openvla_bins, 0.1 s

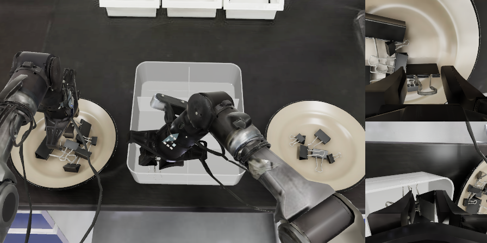R -63 83 878, -50 44 75, -87 -26 -42, 26. L -237 3 913, 1 38 93, 11 -92 37, 39. Camera 853, 1 -53 -84

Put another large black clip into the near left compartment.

128 128 128 127 128 129 40 128 128 128 128 128 128 111
